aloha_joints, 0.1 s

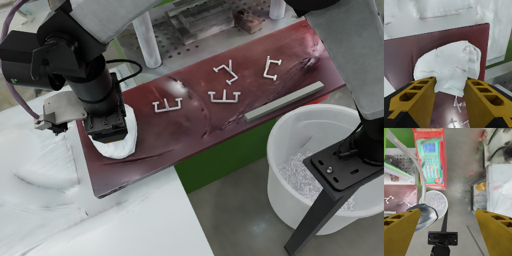R joints -12 76 98 -84 -7 -11, 272 -241 389, 49 2 -87, 1 -100 -1, 94. L joints 60 124 96 -49 13 -22, 262 587 118, 30 8 -95, 94 -18 28, 40. Camera -112 535 520, 57 -16 -81, -41 -90 -11
[1.053, 2.172, 1.676, -0.854, 0.230, -0.376, 0.43, -0.216, 1.325, 1.709, -1.461, -0.114, -0.195, 1.00]

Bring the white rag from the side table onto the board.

[1.072, 2.171, 1.641, -0.831, 0.256, -0.354, 0.00, -0.216, 1.325, 1.709, -1.461, -0.114, -0.195, 1.00]
